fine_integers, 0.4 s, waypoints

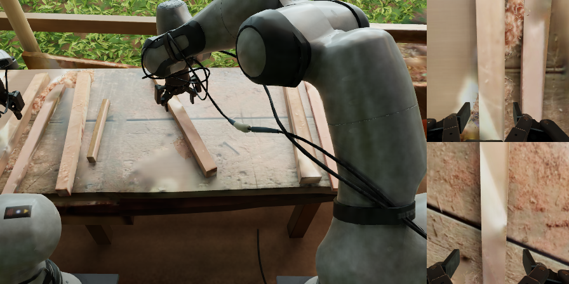R 609 69 68, 0 0 -100, 43 -90 0, 89. L 548 614 69, 0 0 -100, 2 -100 0, 64. Camera -180 -37 797, 66 -1 -75, 1 -100 2
60850,6948,6838,-30628,-6871,52,8875,54803,61399,6852,31373,243,15,6443

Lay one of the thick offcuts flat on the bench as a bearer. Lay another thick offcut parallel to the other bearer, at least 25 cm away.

61276,6780,2510,-30722,-6714,50,8875,54776,61681,2485,31393,261,34,6384
